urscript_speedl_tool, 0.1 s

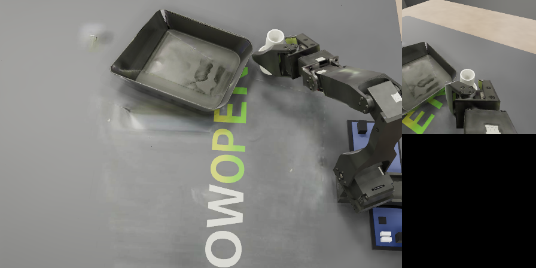R 88 506 373, -31 51 80, 92 -5 39, 40. Camera 557, -1 89 45, 100 1 0

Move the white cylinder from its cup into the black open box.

speedl(in_tool([0.003, -0.008, 0.027, 0.06, -0.02, -0.04]), a=5)
rq_move(168)
